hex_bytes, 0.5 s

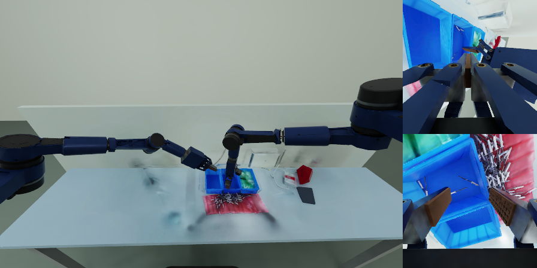R 149 628 484, 1 100 0, -38 1 -93, 57. L 65 536 500, 77 63 12, 62 -78 10, 0. Base. Camera 696, 0 54 84, 100 0 0

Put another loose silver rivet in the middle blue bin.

8269598077F6814B3E413800800800800800800FFF800800800
